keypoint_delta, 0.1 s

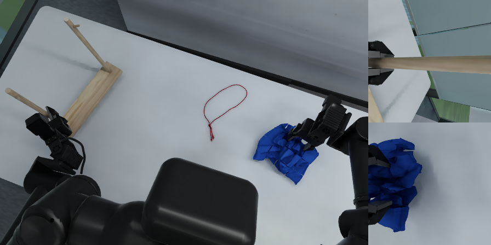R 413 1008 181, -9 98 -15, 83 -1 -56, 56. L -461 908 262, -55 39 74, 80 0 59, 15. Camera 1122, 0 97 24, 100 0 0

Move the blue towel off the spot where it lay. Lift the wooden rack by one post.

R501482500534501478466502524 L500482501488498491512498510
